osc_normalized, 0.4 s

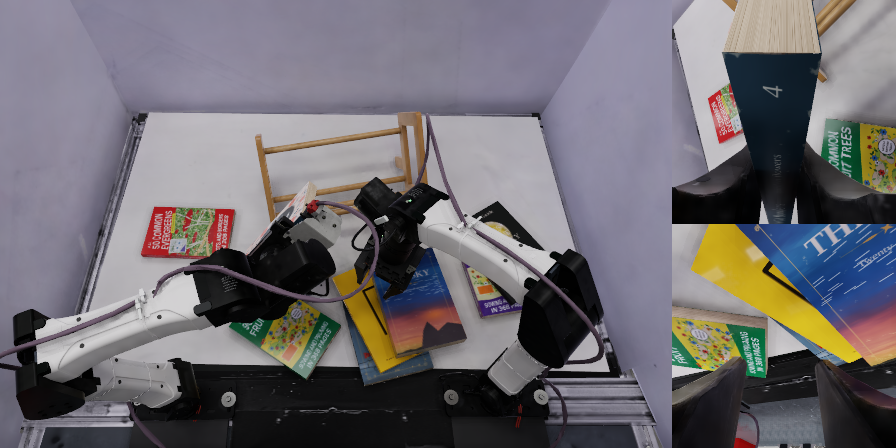R 195 -72 124, 5 10 -99, -49 -86 -11, 52. L 210 112 264, 86 -5 -51, -36 -76 -54, 19. Camera -157 14 953, 51 -1 -86, -1 -100 0

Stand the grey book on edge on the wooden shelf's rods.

[-0.013, -0.015, 0.015, -0.015, -0.014, -0.002, -0.13, 0.274, -0.087, 0.067, -0.193, 0.082, 0.211, 1.00]
